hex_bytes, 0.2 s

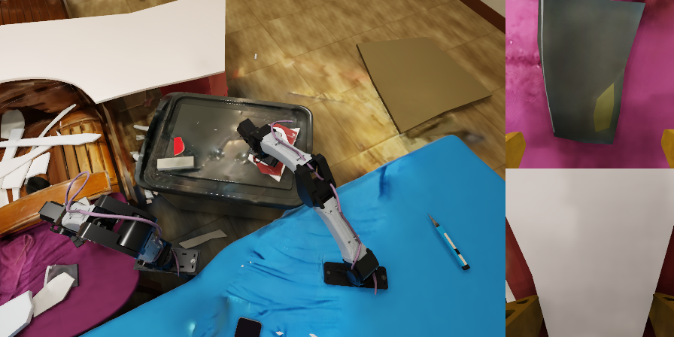R 63 993 576, 20 93 32, 85 0 -53, 71. L -513 946 264, -20 96 20, 78 3 63, 93. Camera 1029, 1 89 46, 100 -1 0

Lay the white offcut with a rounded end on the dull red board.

8057FA7F9800800800ADD7FB8027FC800800800000
